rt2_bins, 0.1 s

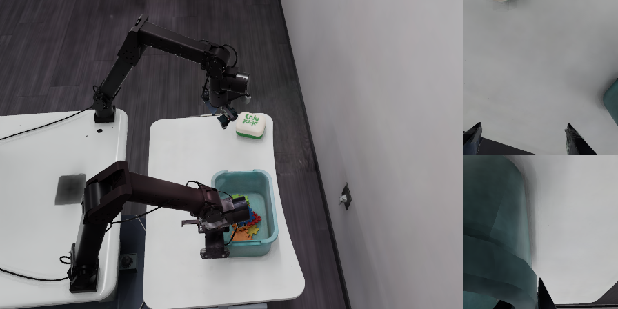R 352 -173 109, 1 39 -92, -100 5 1, 14. L 393 162 185, 0 0 -100, 43 -90 0, 67. Camera 346 -768 1184, 6 62 -79, 100 -9 0

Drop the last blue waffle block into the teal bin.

0 128 128 128 128 128 128 226 128 128 128 128 128 128 59
